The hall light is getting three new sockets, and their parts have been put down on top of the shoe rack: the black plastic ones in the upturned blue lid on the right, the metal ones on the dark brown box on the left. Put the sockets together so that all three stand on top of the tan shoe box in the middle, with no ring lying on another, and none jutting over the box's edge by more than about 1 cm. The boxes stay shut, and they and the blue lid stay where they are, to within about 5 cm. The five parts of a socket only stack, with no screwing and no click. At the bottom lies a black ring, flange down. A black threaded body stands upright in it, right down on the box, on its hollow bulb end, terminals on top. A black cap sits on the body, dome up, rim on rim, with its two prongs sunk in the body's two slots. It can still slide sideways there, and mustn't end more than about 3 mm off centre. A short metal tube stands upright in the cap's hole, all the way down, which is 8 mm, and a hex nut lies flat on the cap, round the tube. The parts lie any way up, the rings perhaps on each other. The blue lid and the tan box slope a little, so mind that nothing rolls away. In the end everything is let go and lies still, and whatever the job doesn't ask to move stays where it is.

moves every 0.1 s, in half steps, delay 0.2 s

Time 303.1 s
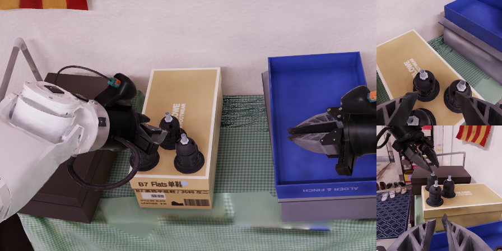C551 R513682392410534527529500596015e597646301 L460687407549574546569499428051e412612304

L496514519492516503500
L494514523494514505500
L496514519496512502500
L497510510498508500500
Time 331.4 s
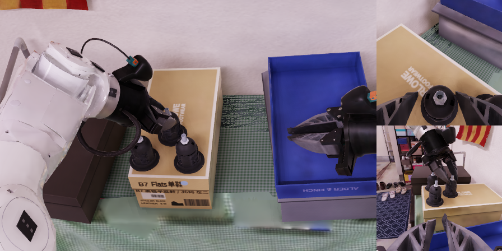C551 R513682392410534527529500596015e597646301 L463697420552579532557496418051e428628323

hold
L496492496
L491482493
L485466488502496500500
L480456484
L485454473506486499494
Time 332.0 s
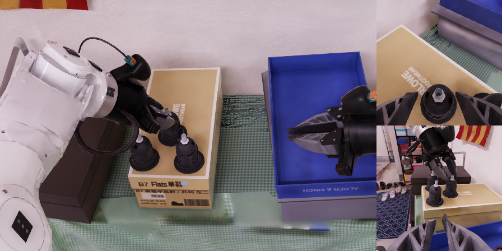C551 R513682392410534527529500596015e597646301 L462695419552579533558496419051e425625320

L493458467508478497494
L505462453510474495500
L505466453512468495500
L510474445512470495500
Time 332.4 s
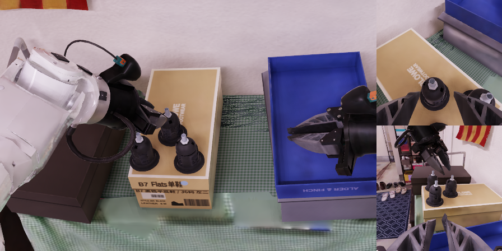C551 R513682392410534527529500596015e597646301 L460687414546576546570500429047e417616310

L509478449512470495500
L511482449512468495500
L511484449512468495500
L513488446512470495500
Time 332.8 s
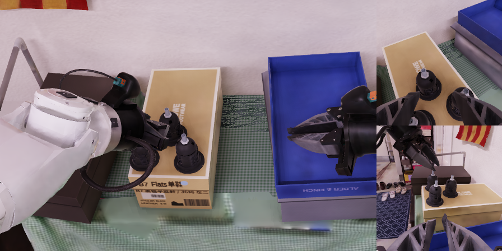C551 R513682392410534527529500596015e597646301 L461683405535570563586503449047e408610298

L511492449512470497500
L511496449512470497500
L513498450512470497500
L515500450512470497500
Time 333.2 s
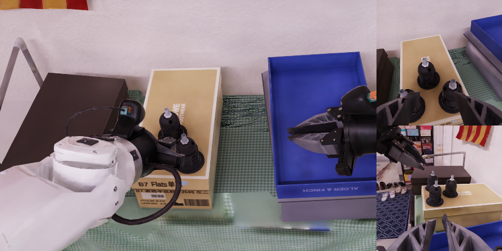C551 R513682392410534527529500596015e597646301 L462682395519563576596504472047e404608292

L515504452512474497500e511496507
L513504469506486499500e507500507
L509510473502488500500
L506506475506484499500
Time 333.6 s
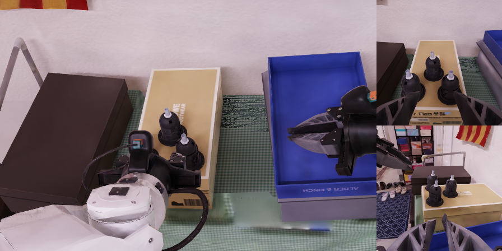C551 R513682392410534527529500596015e597646301 L464682387506556582600502491047e406607292

L509512473504488500500
L508510479504490500500
L505506487502494500500
L507506487500496502500
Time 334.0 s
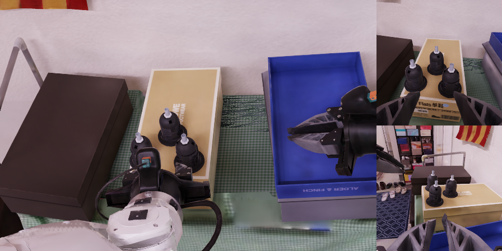C551 R513682392410534527529500596015e597646301 L464682383497552585600501503047e408606294

L503504488502492500500
L507506485504492500500
L507508485504492500500
L505506489
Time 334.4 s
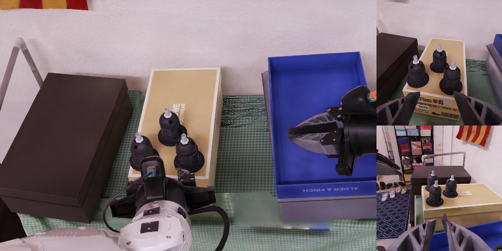C551 R513682392410534527529500596015e597646301 L465683380492551586600500509047e411605296

L503504494
hold
hold
hold
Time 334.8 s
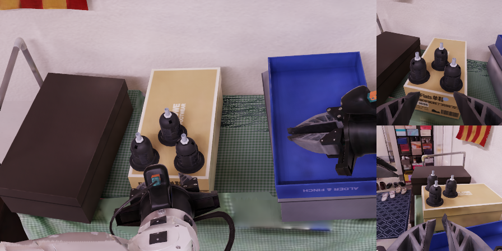C551 R513682392410534527529500596015e597646301 L465684379491550586599499511047e413605298

hold
hold
hold
hold
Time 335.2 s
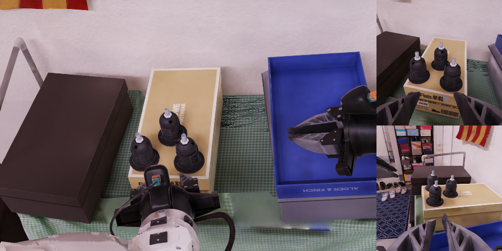C551 R513682392410534527529500596015e597646301 L465684379491550586599500511047e413605298

hold
hold
hold
hold
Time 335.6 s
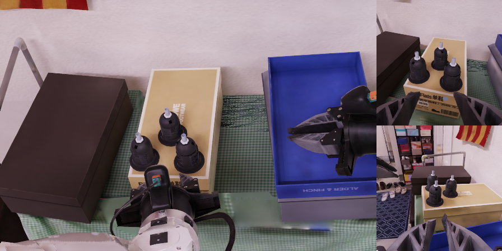C551 R513682392410534527529500596015e597646301 L466684379491550586599500511047e413605298

hold
hold
hold
hold
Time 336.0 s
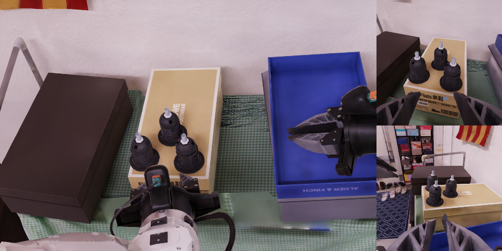C551 R513682392410534527529500596015e597646301 L466684379491550586599500511047e413605298

done
